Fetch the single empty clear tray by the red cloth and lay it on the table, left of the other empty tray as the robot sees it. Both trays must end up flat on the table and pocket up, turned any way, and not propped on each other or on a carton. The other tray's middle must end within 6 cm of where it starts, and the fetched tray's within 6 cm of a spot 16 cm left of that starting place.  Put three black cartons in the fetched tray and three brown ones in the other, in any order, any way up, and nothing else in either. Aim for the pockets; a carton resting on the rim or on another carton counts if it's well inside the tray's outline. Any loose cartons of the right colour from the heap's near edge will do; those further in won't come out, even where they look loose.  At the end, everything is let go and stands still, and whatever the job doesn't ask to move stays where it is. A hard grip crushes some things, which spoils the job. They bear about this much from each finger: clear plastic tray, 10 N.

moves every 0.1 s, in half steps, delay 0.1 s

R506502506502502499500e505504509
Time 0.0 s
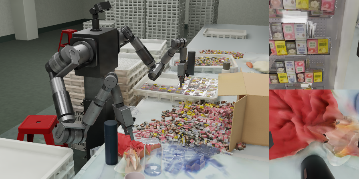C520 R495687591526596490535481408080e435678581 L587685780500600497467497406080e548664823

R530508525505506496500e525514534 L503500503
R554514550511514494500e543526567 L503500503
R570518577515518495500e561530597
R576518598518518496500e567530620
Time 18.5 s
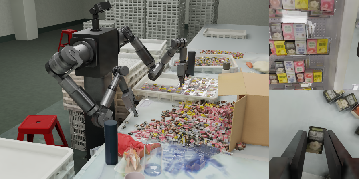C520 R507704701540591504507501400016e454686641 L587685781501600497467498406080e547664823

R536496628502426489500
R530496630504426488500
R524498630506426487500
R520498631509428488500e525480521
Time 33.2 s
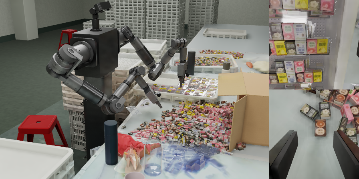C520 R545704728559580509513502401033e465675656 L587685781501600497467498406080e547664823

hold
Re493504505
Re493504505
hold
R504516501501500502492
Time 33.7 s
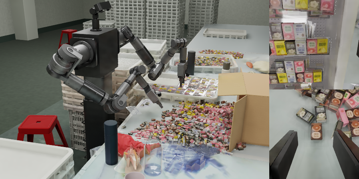C520 R546704727560580507512500401033e468674655 L587685781501600497467498406080e547664823

R512534498501502502492
R512534498
R511526500
R506514500
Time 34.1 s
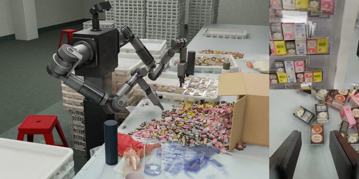C520 R548709727559580507511501401026e468674655 L587685781501600497467498406080e547664823

R502504499
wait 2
R500502500
R500504500
R502504499
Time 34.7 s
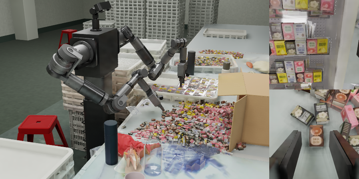C520 R549710727559580507511501401025e468674655 L587685781501600497467498406080e547664823

R502506499
R503506501
R503504501500502500500
R502504499
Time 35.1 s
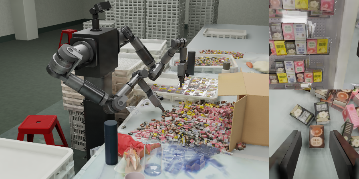C520 R549711727559580507510501401025e468674655 L587685781501600497467498406080e547664823

R502504499
R502504499
R503504501
R503506501
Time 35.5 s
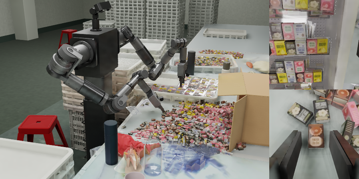C520 R550712727559580506510501401025e468674655 L587685781501600497467498406080e547664823

R502506499
R502504499
hold
hold
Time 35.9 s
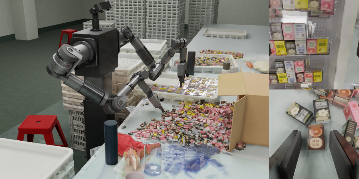C520 R550713727559580506510501401025e468674655 L587685781501600497467498406080e547664823

hold
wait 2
R500502500500502500485
R500500500500502500485
R502496499500500500494
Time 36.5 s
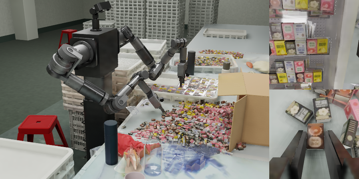C520 R550713727559580506509501400015e468674655 L587685781501600497467498406080e547664823

R500496500e496502501
R498476501
R496456499
R458452500498492505506
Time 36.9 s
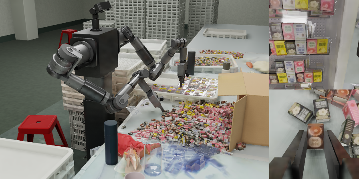C520 R549709727558581506509501400015e470672654 L587685781501600497467498406080e547664823

R411464507498488513500
R386484509498486518500
R376498509496484518500e460530512
R374502510496484518500e452534520
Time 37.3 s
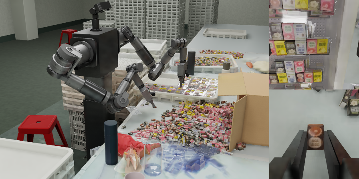C520 R531704728550586509519500402015e470672653 L587685781501600497467498406080e547664823

R369504513499486520500
R391518510497488516500
R414530508498490511500
R453534504498494507500e460524506
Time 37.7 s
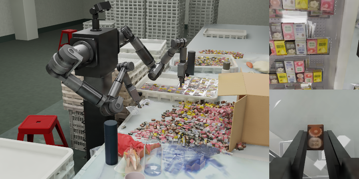C520 R505707730537592512529501404015e461678656 L587685781501600497467498406080e547664823

R484532502e463522505
R492520501
R496508499
hold
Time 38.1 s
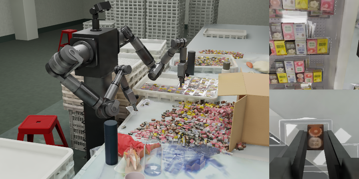C520 R503711730536593512531501405015e456681656 L587685781501600497467498406080e547664823

hold
R497500499500502500514
R499498498500502500509
R507478495
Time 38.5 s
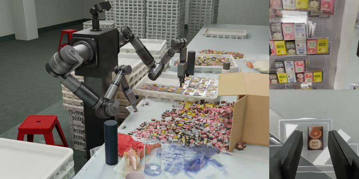C520 R503711730535593512530501405025e457681657 L587685781501600497467498406080e547664823

R512456493499500503500
R560464472496500508500e534476507
R601482449496500512500e553468487
R617494436497504514500
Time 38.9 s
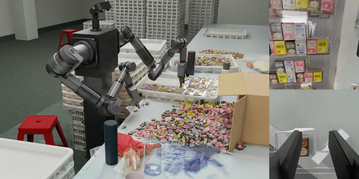C520 R513705725529595510531500405024e464676657 L587685781501600497467498406080e547664823

R622498432495502515500
R620498431495502515500
R620496431494504513500
R592496448495502510500
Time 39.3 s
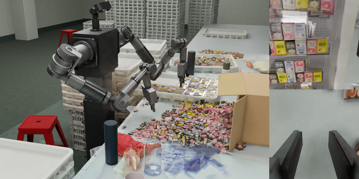C520 R538706711519598506531500405024e476667652 L587685781501600497467498406080e547664823

R566496464496502508500
R532496482
R509496495
hold
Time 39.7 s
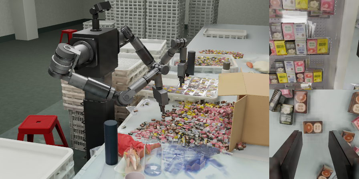C520 R546705706516599505530500405024e482661651 L587685781501600497467498406080e547664823

hold
R503516501502498499511
R505532502502496499511
R502532499
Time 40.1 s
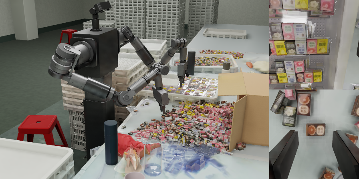C520 R547708707517598506532501405035e482661651 L587685781501600497467498406080e547664823

R500526500
R500512500
R499504498
hold
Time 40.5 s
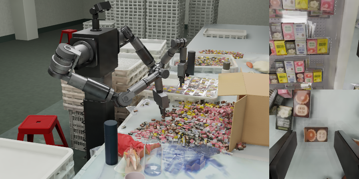C520 R547711707516598507532501405035e481662650 L587685781501600497467498406080e547664823

hold
R500502500
R501504497
hold
R501502497
R500504500
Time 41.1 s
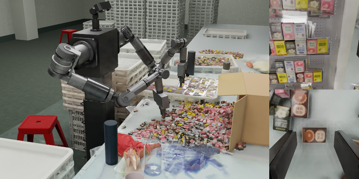C520 R547711707516598506532501405035e481663650 L587685781501600497467498406080e547664823

R500506500
R500506500
R500504500
R500504500
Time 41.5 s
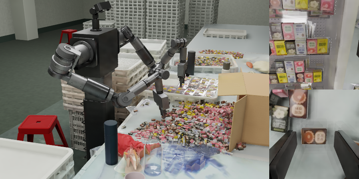C520 R547712707516598506532501405035e480663650 L587685781501600497467498406080e547664823

R500506500
R500506500e505496492
R501504502e507496491
R505502496
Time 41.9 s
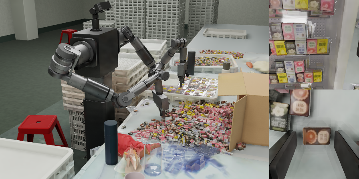C520 R547714707516599507532501405035e481663649 L587685781501600497467498406080e547664823

hold
hold
hold
hold
R500500500499500498484
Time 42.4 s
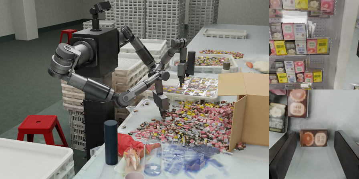C520 R547714707516599506532501405035e481663649 L587685781501600497467498406080e547664823

R501500502499500498484
R500498500500500500494
R500496500
R496472501
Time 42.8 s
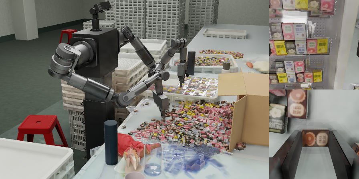C520 R548714706516598506532501405024e481663649 L587685781501600497467498406080e547664823

R494450502
R452456520499500498506
R407470536
R380490545
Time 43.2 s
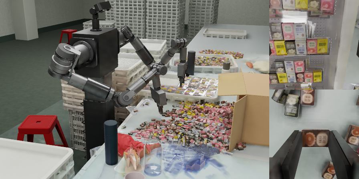C520 R538705709516599505531500405024e479664650 L587685781501600497467498406080e547664823

R375500547
R372502546
R370502547500500500500
R390516542
